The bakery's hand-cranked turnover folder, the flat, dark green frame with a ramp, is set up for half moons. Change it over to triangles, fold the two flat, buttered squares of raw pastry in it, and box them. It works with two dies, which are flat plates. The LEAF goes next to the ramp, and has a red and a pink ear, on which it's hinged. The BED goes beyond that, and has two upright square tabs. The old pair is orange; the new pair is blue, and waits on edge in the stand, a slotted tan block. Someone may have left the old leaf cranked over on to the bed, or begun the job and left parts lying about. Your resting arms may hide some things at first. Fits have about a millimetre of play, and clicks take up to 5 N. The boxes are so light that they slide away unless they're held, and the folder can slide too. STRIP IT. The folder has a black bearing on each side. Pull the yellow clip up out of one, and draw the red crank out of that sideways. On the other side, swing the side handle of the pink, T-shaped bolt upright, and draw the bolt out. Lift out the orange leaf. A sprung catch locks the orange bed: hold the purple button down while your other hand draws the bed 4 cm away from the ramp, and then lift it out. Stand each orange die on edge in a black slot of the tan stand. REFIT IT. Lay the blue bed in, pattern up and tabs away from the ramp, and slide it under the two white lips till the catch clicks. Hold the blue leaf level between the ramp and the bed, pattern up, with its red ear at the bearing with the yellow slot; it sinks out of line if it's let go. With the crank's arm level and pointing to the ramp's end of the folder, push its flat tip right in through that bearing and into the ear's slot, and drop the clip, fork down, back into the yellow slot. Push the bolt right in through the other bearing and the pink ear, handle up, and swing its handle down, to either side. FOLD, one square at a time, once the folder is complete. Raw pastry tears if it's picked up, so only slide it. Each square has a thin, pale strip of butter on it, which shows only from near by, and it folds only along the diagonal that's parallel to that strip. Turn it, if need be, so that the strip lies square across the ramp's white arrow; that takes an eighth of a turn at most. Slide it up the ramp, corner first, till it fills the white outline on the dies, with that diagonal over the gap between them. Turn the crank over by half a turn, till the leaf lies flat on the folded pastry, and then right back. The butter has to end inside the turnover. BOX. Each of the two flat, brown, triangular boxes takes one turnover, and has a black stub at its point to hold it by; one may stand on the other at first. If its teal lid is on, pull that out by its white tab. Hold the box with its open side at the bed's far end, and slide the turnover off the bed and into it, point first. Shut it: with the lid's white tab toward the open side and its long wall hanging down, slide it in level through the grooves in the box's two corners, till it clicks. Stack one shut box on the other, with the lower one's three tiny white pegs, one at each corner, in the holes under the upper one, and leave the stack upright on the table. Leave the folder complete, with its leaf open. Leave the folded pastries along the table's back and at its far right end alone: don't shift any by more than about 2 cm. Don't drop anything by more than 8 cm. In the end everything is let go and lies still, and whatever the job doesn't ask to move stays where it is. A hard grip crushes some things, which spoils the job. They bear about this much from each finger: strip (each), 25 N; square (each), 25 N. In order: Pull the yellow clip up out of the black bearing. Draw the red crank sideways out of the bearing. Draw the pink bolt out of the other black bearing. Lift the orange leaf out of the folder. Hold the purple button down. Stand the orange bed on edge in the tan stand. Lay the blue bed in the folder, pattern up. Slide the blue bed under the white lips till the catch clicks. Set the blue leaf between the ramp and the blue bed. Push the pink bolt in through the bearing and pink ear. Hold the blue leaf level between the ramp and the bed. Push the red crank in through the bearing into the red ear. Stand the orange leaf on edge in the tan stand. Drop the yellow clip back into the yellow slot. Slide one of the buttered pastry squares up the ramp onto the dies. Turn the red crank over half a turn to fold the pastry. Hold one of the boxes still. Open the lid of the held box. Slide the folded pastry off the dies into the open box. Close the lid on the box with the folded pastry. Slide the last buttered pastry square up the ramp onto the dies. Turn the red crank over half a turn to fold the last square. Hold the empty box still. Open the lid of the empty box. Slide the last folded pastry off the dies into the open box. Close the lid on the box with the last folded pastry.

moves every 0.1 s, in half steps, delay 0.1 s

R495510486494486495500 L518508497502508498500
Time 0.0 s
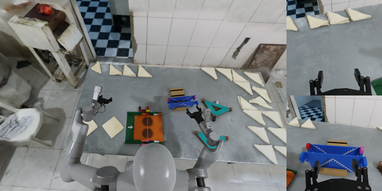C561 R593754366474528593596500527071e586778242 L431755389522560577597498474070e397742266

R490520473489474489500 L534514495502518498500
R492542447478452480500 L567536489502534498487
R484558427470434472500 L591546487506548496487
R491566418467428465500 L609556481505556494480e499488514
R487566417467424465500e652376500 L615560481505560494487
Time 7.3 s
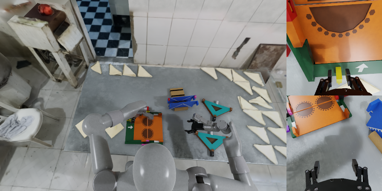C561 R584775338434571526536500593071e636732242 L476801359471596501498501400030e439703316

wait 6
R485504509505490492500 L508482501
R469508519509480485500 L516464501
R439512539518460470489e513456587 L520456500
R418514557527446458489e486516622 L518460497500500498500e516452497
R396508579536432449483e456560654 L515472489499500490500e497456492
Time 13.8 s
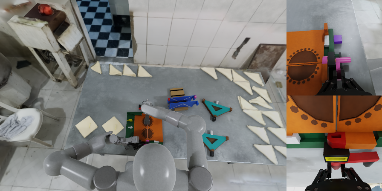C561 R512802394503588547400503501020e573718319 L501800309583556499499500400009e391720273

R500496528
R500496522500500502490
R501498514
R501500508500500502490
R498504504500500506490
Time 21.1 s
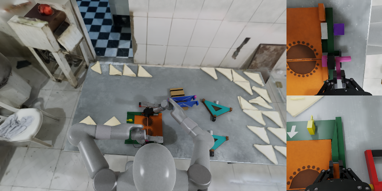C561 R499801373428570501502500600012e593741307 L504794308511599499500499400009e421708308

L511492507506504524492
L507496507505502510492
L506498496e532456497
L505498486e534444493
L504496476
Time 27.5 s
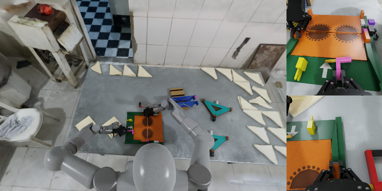C561 R499801373428570501502500600012e593741307 L471801337589545510512498401010e393716278

L485502509502512500491
L489504507502510500491
L494502504
L496502504
L498500502500498500514
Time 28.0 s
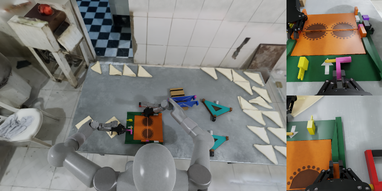C561 R499801373428570501502500600012e593741307 L469802338589545502503500400009e396717282

L498500500500498500512
L498500500500500500509
hold
hold
hold
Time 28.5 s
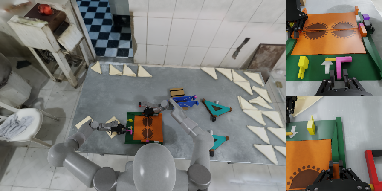C561 R499801373428570501502500600012e593741307 L468802338589546503503500400020e396717282

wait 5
R500486502
R500472502
R498456502
R494444500
R496444502
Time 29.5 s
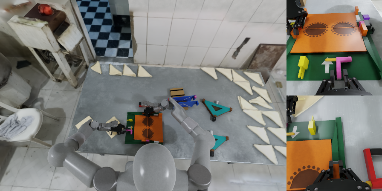C561 R501798373430571501503501600012e595740307 L468802338589546503503500400020e396717282

R498450502
R510458499
R518462497500500502490
R550458492500502500490
R575448486502504502490
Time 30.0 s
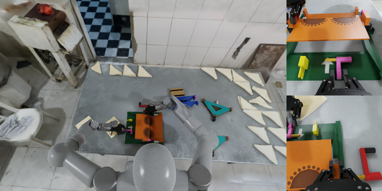C561 R505790372430571501503501600012e600736305 L468802338589546503503500400020e396717282

R607440485502506502490
R625440480502506500490
R635450479502506500490
R639460477502506500490
R641486477502508498490
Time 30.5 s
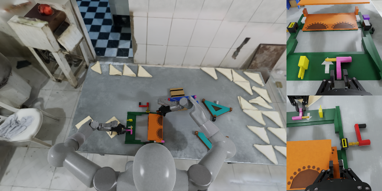C561 R533778367430572505508500600012e619730293 L468802338589546503503500400020e396717282

R638506475502508498490
R634532473500506500490
R630548475500506500490
R625560478500506500490
R620566476500506500490
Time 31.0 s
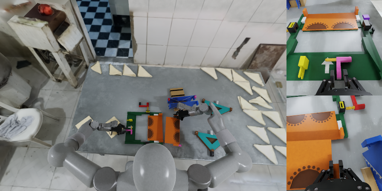C561 R567785361432572510513498599012e632725277 L468802338589546503503500400020e396717282

R597556480498506498490
R575544484
R541532491
R526530494500502502490
R506524500
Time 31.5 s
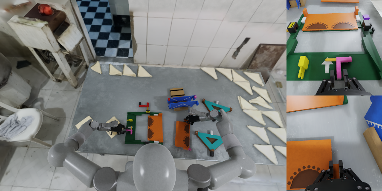C561 R588798357433574512516499599012e634725272 L468802338589546503503500400020e396717282

R496520502
R490508503
R492498503
R494496502500500502514
R494496502500500502513
